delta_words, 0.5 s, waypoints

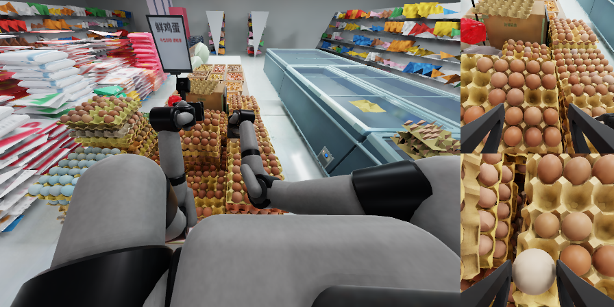R 27 456 584, -13 81 58, 99 11 7, 41. L -148 265 518, 6 36 93, 100 -5 -5, 59. Base. Camera 738, 0 72 70, 100 -1 0

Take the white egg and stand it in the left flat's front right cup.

R left 8 up 63 near 55 tipaway 1 ccw 10 tipleft 30 close 5 L down 5 near 28 tipaway 14 cw 18 tipright 2 open 1 B500500500
